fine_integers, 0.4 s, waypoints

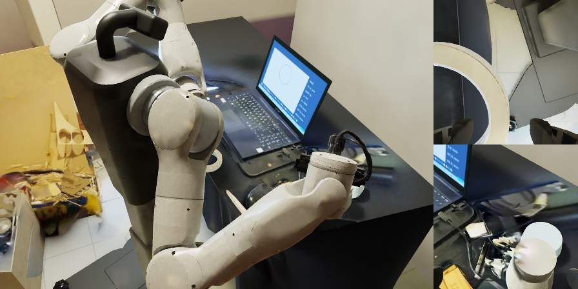R 251 -410 253, 76 29 -59, 37 -93 2, 82. L 196 15 43, 0 0 -100, -92 39 0, 37. Camera -342 -614 853, 53 51 -68, 69 -72 0
25138,-41007,25337,-26165,-5193,-13430,8240,19559,1495,4291,-17342,26165,59,3685

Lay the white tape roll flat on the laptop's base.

25138,-41007,25337,-26165,-5193,-13430,8240,19584,1405,1857,-17339,26158,-8,3802
